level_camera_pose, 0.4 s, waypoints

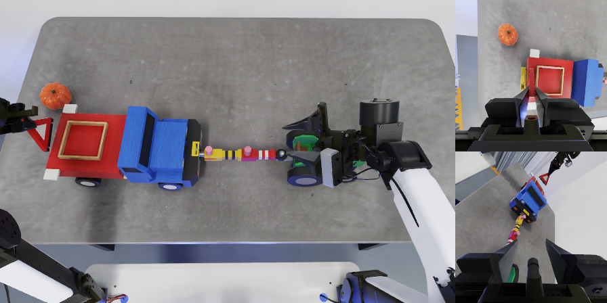R 134 610 296, -80 51 32, -20 -72 66, 56. L -435 629 341, 18 94 29, 98 -20 3, 10. Camera 835, 1 91 41, 100 -1 0
R534652324420551532480428566056 L391657335518594529598480503010

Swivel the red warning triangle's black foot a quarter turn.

R543657326433567532483444581056 L385669337501597523600500496000
